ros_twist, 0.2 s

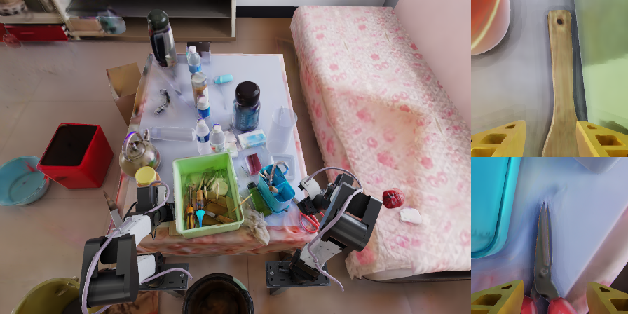R 264 -312 45, 40 30 -87, 57 -82 -3, 43. L 235 224 50, 48 -15 -86, 5 -98 20, 36. Camera -134 -1 998, 54 -3 -84, -2 -100 2

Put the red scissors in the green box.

right_twist: {linear: {x: 0.020, y: 0.010, z: -0.068}, angular: {x: -0.02, y: -0.03, z: 0.01}}
right_gripper: {position: 0.045}
left_twist: {linear: {x: 0.028, y: -0.013, z: -0.055}, angular: {x: -0.03, y: 0.01, z: 0.01}}
left_gripper: {position: 0.035}
